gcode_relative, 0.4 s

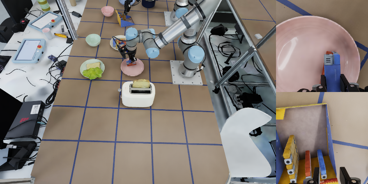R 551 -226 132, 25 22 -94, -28 95 14, 34. L 474 316 71, 0 -15 -99, 52 -85 12, 25. Camera 456 1138 999, -4 -49 -87, -100 -1 5

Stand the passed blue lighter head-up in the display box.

T1 G91 G1 X-2.9 Y22.4 Z3.6 A3.2 B0.0 C-1.0 S34.5
T2 G91 G1 X3.7 Y-18.2 Z5.4 A-2.9 B-2.3 C-9.5 S0.2
